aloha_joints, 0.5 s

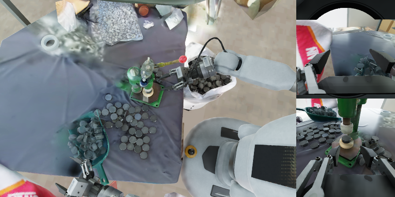R joints -94 74 46 106 8 -4 -38, 394 -250 70, 82 42 -39, 46 -89 0, 52. L joints 57 -82 -27 -98 -7 25 7, 650 201 189, 95 -17 -25, -17 -99 3, 98. Camera 374 58 934, 7 -25 -97, -96 -27 0
[0.993, -1.423, -0.478, -1.714, -0.118, 0.431, 0.124, 1.00, -1.649, 1.288, 0.811, 1.842, 0.141, -0.063, -0.659, 0.53]

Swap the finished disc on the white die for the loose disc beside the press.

[0.993, -1.423, -0.478, -1.714, -0.118, 0.431, 0.124, 1.00, -1.647, 1.267, 0.741, 1.833, 0.153, -0.031, -0.589, 0.53]
